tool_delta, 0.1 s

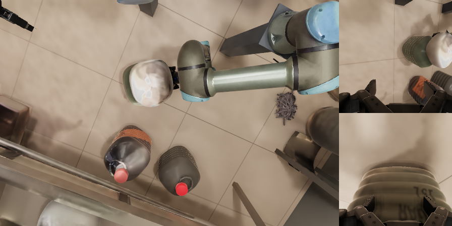R 43 1397 -87, -55 83 -8, 19 3 -98, 87. L -523 894 150, 29 89 -34, 83 -42 -38, 87. Camera 1531, 4 97 -22, 100 -5 0

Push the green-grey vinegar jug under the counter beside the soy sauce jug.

R502501499501500500501 L500500500500500500501
